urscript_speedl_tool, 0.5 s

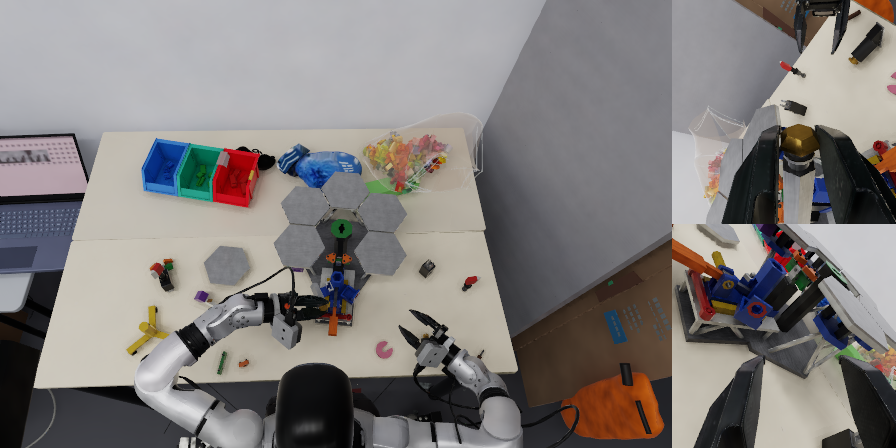R 177 955 261, -71 14 68, 46 -64 61, 43. L -16 864 266, 94 29 15, -16 81 -57, 20. Camera 1102, 1 88 47, 100 -1 0

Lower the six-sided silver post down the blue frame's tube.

speedl(in_tool([0.000, 0.000, 0.000, 0.00, 0.00, 0.00]), a=5) # right
rq_move(122) # right
speedl(in_tool([-0.029, -0.044, 0.047, 0.52, 0.07, -0.50]), a=5) # left
rq_move(255) # left
